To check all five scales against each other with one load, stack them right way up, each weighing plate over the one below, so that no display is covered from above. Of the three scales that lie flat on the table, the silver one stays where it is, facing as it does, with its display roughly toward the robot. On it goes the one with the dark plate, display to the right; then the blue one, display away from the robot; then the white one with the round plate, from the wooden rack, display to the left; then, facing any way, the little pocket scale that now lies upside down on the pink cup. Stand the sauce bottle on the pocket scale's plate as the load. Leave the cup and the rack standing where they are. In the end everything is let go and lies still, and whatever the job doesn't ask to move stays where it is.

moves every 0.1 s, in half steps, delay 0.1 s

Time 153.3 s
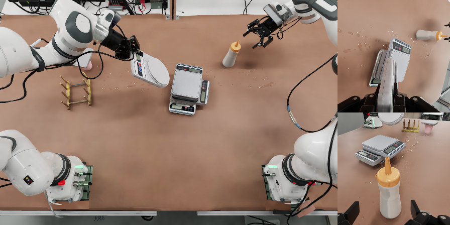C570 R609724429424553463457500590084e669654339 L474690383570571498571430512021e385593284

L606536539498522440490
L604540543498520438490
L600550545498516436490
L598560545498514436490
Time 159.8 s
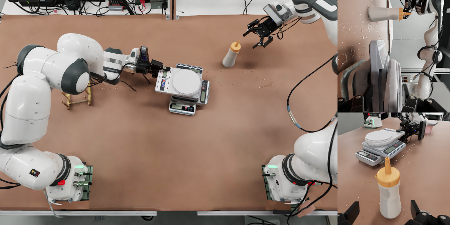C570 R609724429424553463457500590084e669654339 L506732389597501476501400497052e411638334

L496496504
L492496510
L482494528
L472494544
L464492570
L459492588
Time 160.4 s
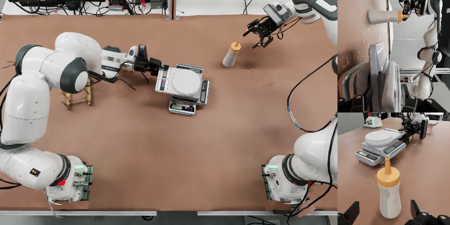C570 R609724429424553463457500590084e669654339 L502730394597502477501400496052e409638335

L465484586506500512500
L470478574514498524500
L466458548524496542500
L460432524532494554500
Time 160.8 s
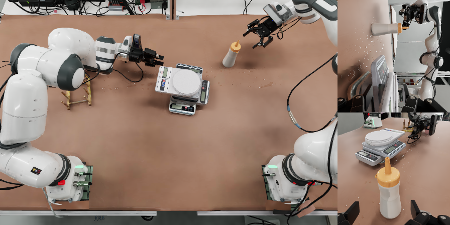C570 R609724429424553463457500590084e669654339 L495727407597512480510401489052e406634333

L442400500536494564500
L426378480538492566500
L408368463538492566500
L394368453536492564500
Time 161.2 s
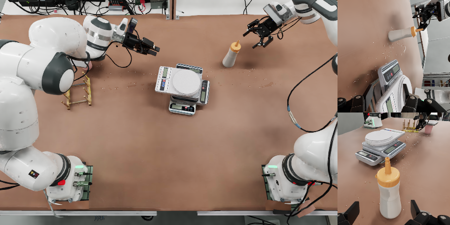C570 R609724429424553463457500590084e669654339 L486712411586549488543416467052e404617319

L386374447534494564500
L384380447532494562500
L388396449532494560500
L392410449532496558500
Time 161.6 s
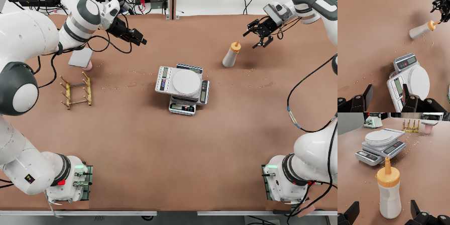C570 R609724429424553463457500590084e669654339 L468692407562578504570447452052e395599297

L398436449532496558500
L402456451532496556500
L406482453534496556500
L410500453534498556500
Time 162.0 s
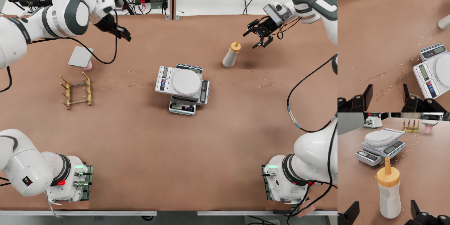C570 R609724429424553463457500590084e669654339 L451682403532592523582485445052e383593282

L414522451534498556500
L412538453534496556500
L410558457536496556500
L408572459536496556500
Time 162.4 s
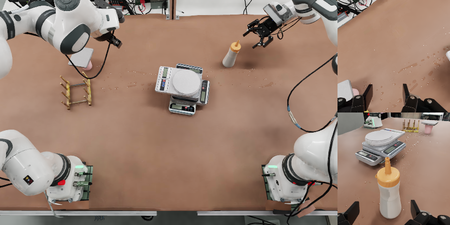C570 R609724429424553463457500590084e669654339 L439685399505591541581520445052e377592274

L410588461536494556496
L412600463536494556500
L414608467538494556500
L410616473538490558500
